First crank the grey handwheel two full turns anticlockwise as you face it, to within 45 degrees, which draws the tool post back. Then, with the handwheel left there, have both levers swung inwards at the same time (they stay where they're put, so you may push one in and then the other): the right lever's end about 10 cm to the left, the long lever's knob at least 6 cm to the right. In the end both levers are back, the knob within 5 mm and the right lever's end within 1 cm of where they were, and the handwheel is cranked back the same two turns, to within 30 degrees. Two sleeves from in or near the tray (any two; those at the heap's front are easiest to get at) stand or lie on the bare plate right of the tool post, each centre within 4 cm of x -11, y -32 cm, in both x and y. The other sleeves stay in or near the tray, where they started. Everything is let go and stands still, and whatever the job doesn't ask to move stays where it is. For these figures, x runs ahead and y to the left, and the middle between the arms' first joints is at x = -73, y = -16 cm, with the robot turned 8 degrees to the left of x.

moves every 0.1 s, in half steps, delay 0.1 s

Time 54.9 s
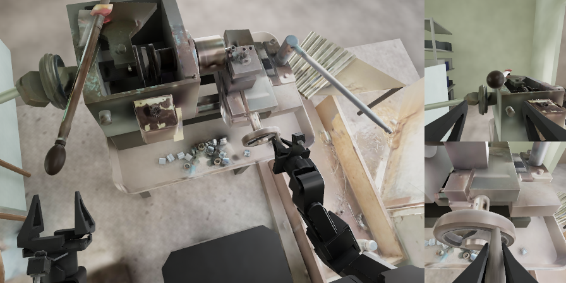C571 R576705321475550583596502528015e636730245 L448647270489474596599500511068e468712168

R541570503489504489500
R533566501488504490500
R527558499488502490500
R523558498488502490500
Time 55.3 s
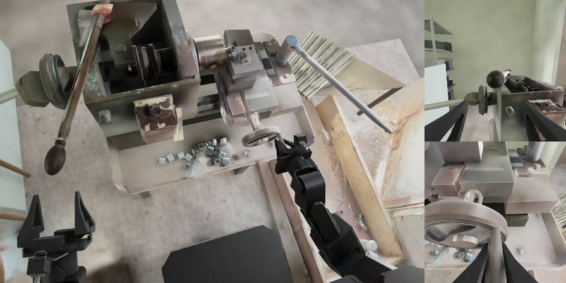C571 R579710322475550583596502527015e640730242 L448647270489474596599500511068e468712168

R522558496490502491500
R520562495488500490500
R518564495486500490500
R518562495488500490500
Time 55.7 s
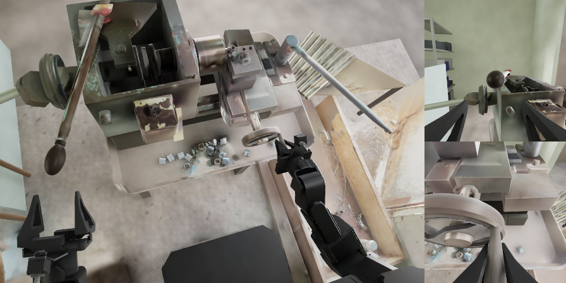C571 R580712322476550583596502527015e641730241 L448647270489474596599500511068e468712168

R516554494490500491500
R514550494490500491500
R514546494490500491500
R514544494490500491500
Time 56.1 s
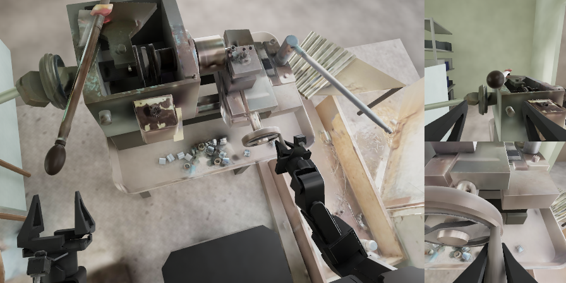C571 R580714323476550583596502527015e641730240 L448647270489474596599500511068e468712168

R514544494490500491500
R512544493490500491500
R512544493490500491500
R512544493490500491500
R507522496495500496517
R500500500500500500517
R508502471504502501511
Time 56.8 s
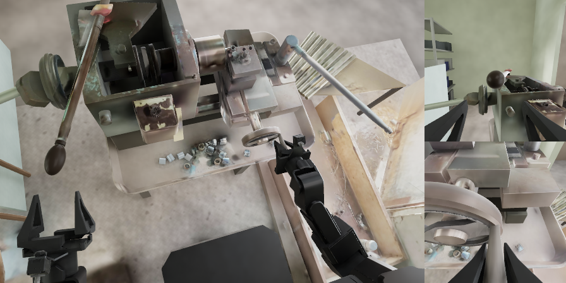C571 R580715323477551583596501526025e642730239 L448647270489474596599500511068e468712168

R516512442506502502500
R515520438
R500528440499496498500
R489524443501496496500
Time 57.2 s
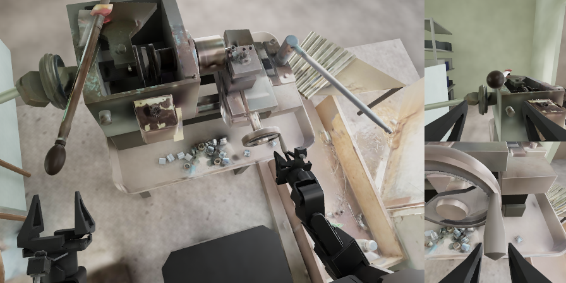C571 R582718315479549585597500524031e644732230 L448647270489474596599500511068e468712168

R484532437497494497500
R462542450488488497500
R445536468487484496500
R439536479487484496500
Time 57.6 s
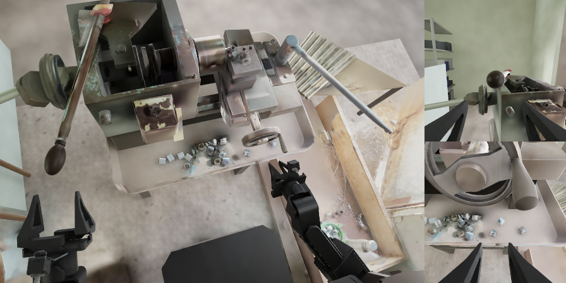C571 R576724306475553581595498531031e643732225 L448647270489474596599500511068e468712168

R439542487485486494500
R436544491486486492500
R432544491485484494500
R434546490483484493500
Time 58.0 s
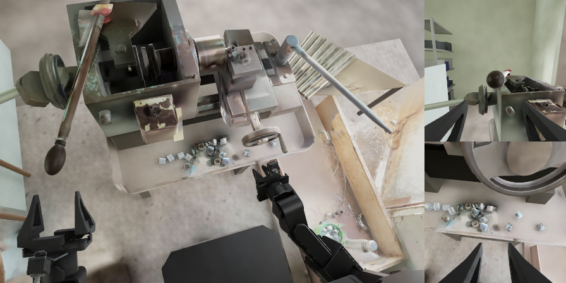C571 R564732304470562573591497540031e637733228 L448647270489474596599500511068e468712168

R436546491483484493500
R434544490485486494500
R437550495484484491500
R438554497482482491500
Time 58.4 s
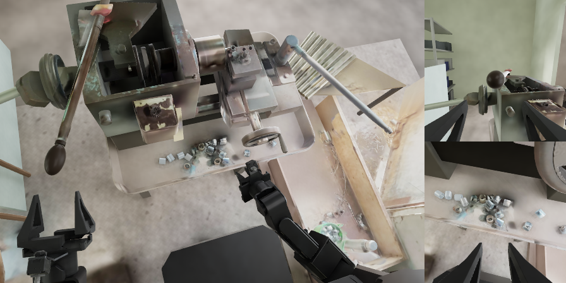C571 R552740302466570562586498550031e629733234 L448647270489474596599500511068e468712168

R447554504484484491500
R452560509480486490500
R458568515477488485500
R472554519483492487500
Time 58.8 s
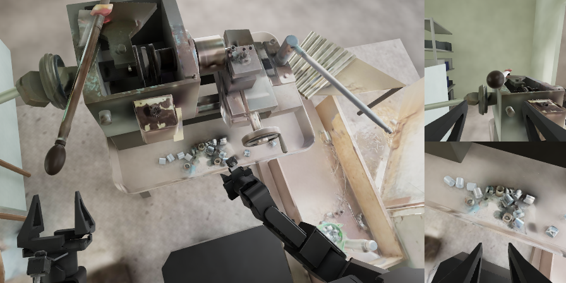C571 R543748304464578551581499558031e624732240 L448647270489474596599500511068e468712168

R481554524480496484500e478482556
R488564528470498479500e471476567
R492544529484498483500
R500544529485500487500
